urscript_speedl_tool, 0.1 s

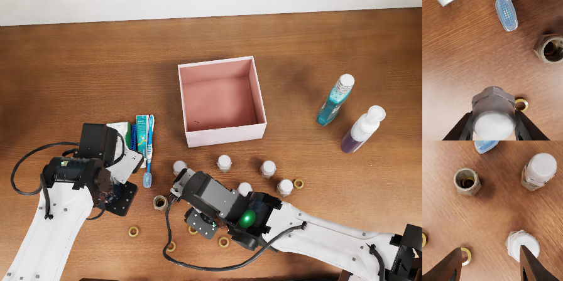R -47 806 176, -42 86 29, 56 0 83, 44. L -214 791 189, 0 99 10, 92 4 -39, 31. Camera 894, -2 93 37, 100 2 0

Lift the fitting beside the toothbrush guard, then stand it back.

speedl(in_tool([-0.066, 0.055, -0.046, -0.09, 0.01, 0.12]), a=5) # right
rq_move(137) # right
speedl(in_tool([0.046, 0.104, 0.018, -0.05, -0.02, 0.34]), a=5) # left
rq_move(205) # left
